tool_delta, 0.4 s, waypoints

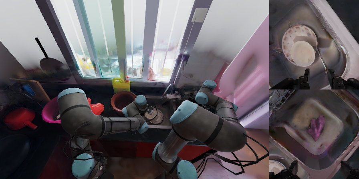R 540 812 552, 0 100 -1, 61 -1 -80, 87. L 104 891 551, 17 96 23, -58 29 -76, 41. Camera 1113, 1 72 70, 100 -1 0

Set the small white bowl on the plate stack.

R500500500500500500501 L517487605502499496501
